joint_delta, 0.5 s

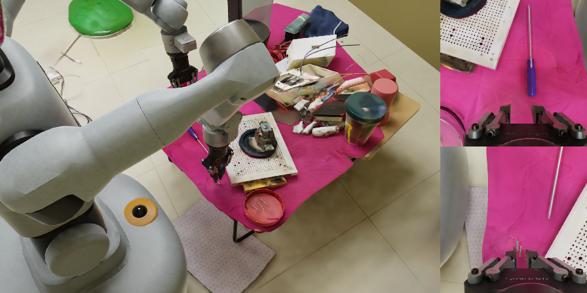R joints 44 81 -119 97 76 -29 -19, 416 -71 22, 0 1 -100, 99 11 0, 14. L joints -49 -56 119 -88 -58 11 42, 486 188 80, -2 -24 -97, -100 6 1, 30. Camera 1 -663 1038, 37 52 -77, 82 -58 0

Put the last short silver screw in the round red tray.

R481507499489501501508486 L500500500500500500500501
